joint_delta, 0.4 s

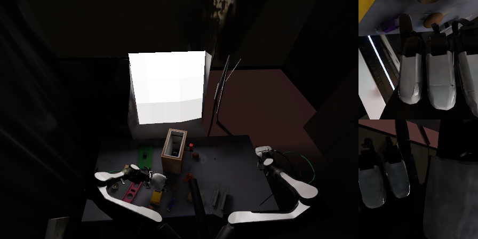R joints -52 -17 53 -91 -13 50, 384 -456 196, 0 -1 -100, -96 28 0, 66, tips 15 115 75, 16 25 82, 19 75 9, 38 72 0, 53 70 -9. L joints 50 -49 61 88 -62 36, 273 197 60, -24 4 -97, -19 -98 1, 84, tips 24 -129 71, 25 -20 76, 21 -77 4, 37 -74 -6, 52 -73 -17. Camera -126 69 1165, 67 -1 -74, 0 -100 1

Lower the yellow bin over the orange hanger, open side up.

R499503502494507506497t500500500i500500500 L569435548462511565506t500500500i500500500
